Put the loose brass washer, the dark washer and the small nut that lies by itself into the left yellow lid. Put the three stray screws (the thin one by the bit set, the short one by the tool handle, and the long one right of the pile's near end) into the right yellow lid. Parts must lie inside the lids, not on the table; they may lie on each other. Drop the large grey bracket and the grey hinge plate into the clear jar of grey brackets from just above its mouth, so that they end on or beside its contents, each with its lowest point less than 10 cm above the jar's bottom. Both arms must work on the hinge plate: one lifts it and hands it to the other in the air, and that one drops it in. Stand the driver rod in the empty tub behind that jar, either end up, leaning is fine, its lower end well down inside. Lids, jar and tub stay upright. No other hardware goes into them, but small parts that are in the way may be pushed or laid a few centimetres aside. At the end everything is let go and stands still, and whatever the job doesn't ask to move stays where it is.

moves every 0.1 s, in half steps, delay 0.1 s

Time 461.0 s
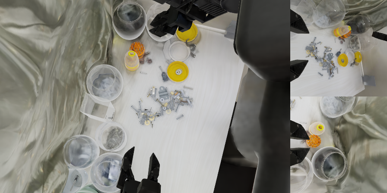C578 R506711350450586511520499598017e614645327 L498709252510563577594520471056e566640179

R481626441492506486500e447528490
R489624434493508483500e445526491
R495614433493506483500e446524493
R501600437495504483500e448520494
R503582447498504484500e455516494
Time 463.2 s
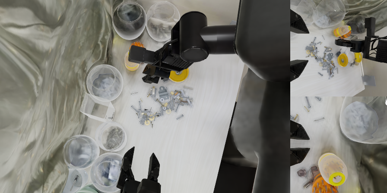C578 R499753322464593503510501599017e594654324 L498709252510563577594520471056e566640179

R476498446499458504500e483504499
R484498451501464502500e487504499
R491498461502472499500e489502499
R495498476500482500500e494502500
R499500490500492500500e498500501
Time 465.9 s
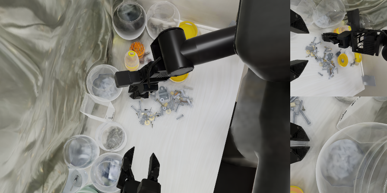C578 R487759307462592491478501598006e580657330 L498709252510563577594520471056e566640179

R507504509
R508504506
R508504506
R510474507
R515444508
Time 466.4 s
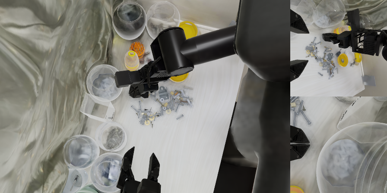C578 R488759308463593491478500597002e581657330 L498709252510563577594520471056e566640179

R522422510e538494537
R535418515e548490544
R527452513
R508484500
R502498499
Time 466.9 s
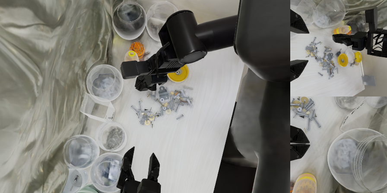C578 R494744311463593492478500597002e589655336 L498709252510563577594520471056e566640179

hold
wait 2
R503502510501506502499e509498493
R517512539505522503499e534494480
R547526578509540504499e564484463
R590536618515554502499e589472449
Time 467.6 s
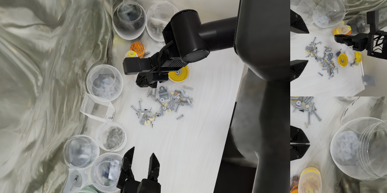C578 R495745317460592499488496599002e594654333 L498709252510563577594520471056e566640179

R644540654526562497499e604458443
R687532673533564491499e604446443
R710518664533558486499e593440448
R693500634532546487499e573446458
R634494582522528490499e546462472
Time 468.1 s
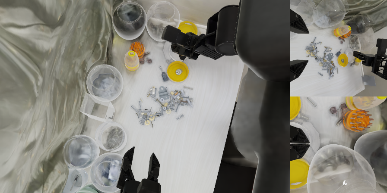C578 R532751357473587541538470588002e615644322 L498709252510563577594520471056e566640179

R558498529507510494499e519482488
R514500504
hold
hold
hold
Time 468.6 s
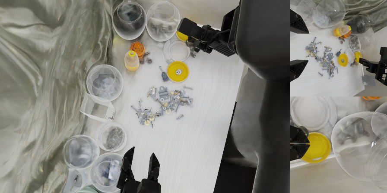C578 R545750364480585548543464583002e620640319 L498709252510563577594520471056e566640179

hold
R489506528
R479512556
R482506547
R487518529e490510553
R493536519e486512560
R493522521504498499515
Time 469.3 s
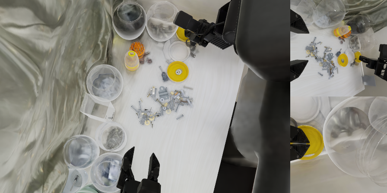C578 R542754372480585548544464582002e617643326 L498709252510563577594520471056e566640179

R495508504502498499515
R497502497500500500512
R498500499500500500505
R498500501
hold
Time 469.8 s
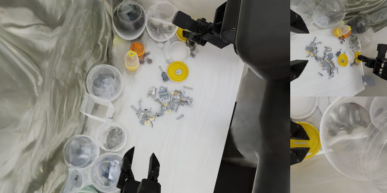C578 R541756373480585549543463582015e616644329 L498709252510563577594520471056e566640179

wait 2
R503472495
R506444492
R511432488e542466523
R516434485e544464529
R511462488
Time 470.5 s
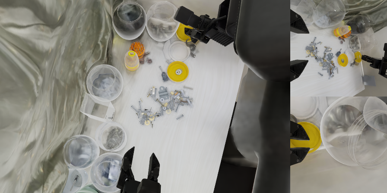C578 R542745372480585549544463582016e621640331 L498709252510563577594520471056e566640179

R506490492
R503500497
hold
hold
R495506489497504503500e498502499
R474516466490512509500e485514492
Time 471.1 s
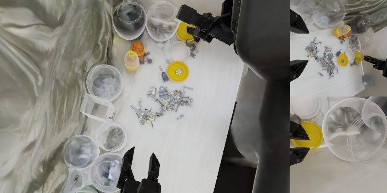C578 R543742370479585549544464582016e623638332 L498709252510563577594520471056e566640179

R447526438484524515500e468528482
R426532415476536519500e451540475
R415534400470544519500e439544470
R415532391467548514500e431544470
R422526389467546507500e430540472
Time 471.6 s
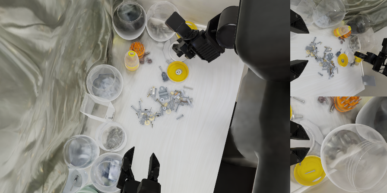C578 R529749351481591537571486569016e614645327 L498709252510563577594520471056e566640179

R433520398470540504500e435532475
R451514416475532501500e448524479
R470508446485518498500e465514487
R485502477494506500500e484506494
R494500495
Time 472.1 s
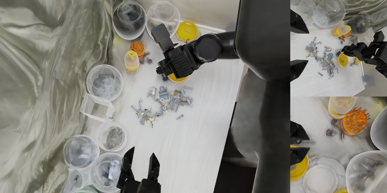C578 R517753331488597522588500548016e601651322 L498709252510563577594520471056e566640179

hold
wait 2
R495508510500504500500
R489518520500506500500
R486524523500508500500e476512532
R487526520500508500500e476512538
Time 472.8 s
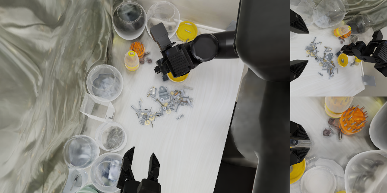C578 R516755333489597522589500546016e600652322 L498709252510563577594520471056e566640179

R494520514
R497516503502502499500
R498510501
R498506499e492502538
R498504499e493502548
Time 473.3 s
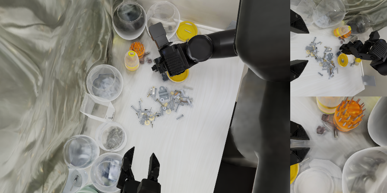C578 R515760335490597522591500541016e596654327 L498709252510563577594520471056e566640179

R501506502
R502506499500498500484
R504506501499498498484e499500511
R509506502501498498491
R511506503501500498494
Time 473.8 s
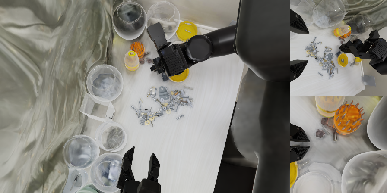C578 R513760335489597522591501541008e595654333 L498709252510563577594520471056e566640179

R511506503501500498494
R511506503499500498494
R511484503
R511462503
R502442499
R500436500e517490539
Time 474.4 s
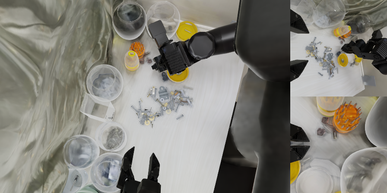C578 R514755336490597522591500541008e597653335 L498709252510563577594520471056e566640179

R500462500e508494535
R498488501
hold
hold
hold
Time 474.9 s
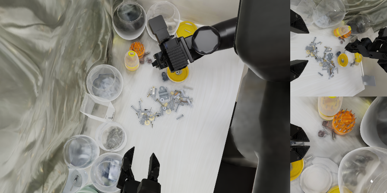C578 R514749335489597522591501541008e599652339 L498709252510563577594520471056e566640179

hold
R501500502502498499494e499500498
R495498506505496503494e505500494
R491496511509492508494e511498488
R492496515511486509494e520494482
R497496520513482509494e525492478
R500494523515480510494e528490473
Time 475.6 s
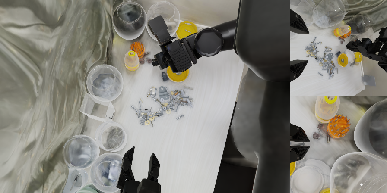C578 R512747339482594528587502550008e601651337 L498709252510563577594520471056e566640179

R507496525517478508494e531488470
R518500526518476503494e532486468
R530502531521474500494e534484467
R544504531521474494494e536480467
R559510531518474489494e536478465
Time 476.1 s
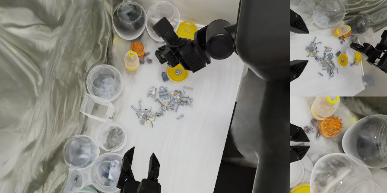C578 R514746346469587539572495569008e609648329 L498709252510563577594520471056e566640179

R566512535517476487494e534478465
R579514538517480480494e532476468
R585516534514482477494e529476471
R582512533512484478494e528478473
R582510531511486480494e524478476
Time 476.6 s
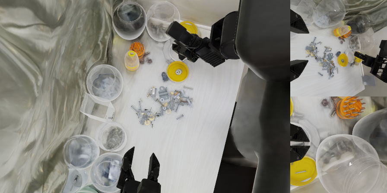C578 R531749355472584546553474580008e617643322 L498709252510563577594520471056e566640179

R572508525507490481494e521480479
R560506520504494484494e515486485
R535502513502498493494e508492491
R518502505e505496494
R506502500
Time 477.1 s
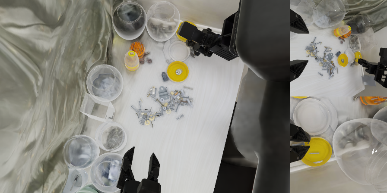C578 R544750361479585548544464582008e621639318 L498709252510563577594520471056e566640179

hold
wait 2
R487504527
R471508552
R464504562e476526561
R469520551e476524567
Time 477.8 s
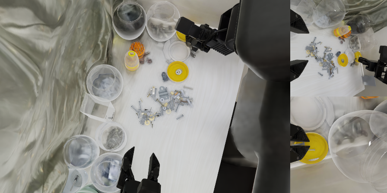C578 R542751366479585548544464582008e618642321 L498709252510563577594520471056e566640179

R475534545
R484526523
R492508509500498500514
R496500501500500500510e500500521
R498500501500500500507e501500518
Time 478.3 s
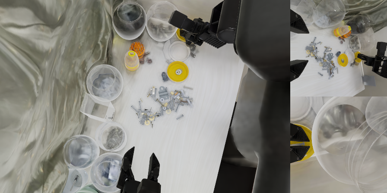C578 R538756373479585549544464582012e614645330 L498709252510563577594520471056e566640179

hold
hold
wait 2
R511458495
R523418491
R520440496e539470514
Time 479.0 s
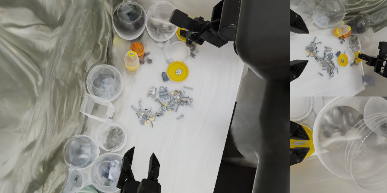C578 R539751373479585548543464582016e616644332 L498709252510563577594520471056e566640179

R511482501e513488517
hold
hold
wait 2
R509518423484494494500e500500479
R527542255448482484500e503498430
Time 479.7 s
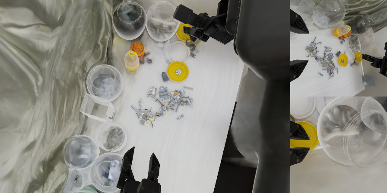C578 R541746370479586547543465583016e621640332 L498709252510563577594520471056e566640179

R521532292457486487500e501498439
R521506255451486489500e500492429
R522488265451486489500e499490432
R510488341467492495500e499492454
R500494471494498500500
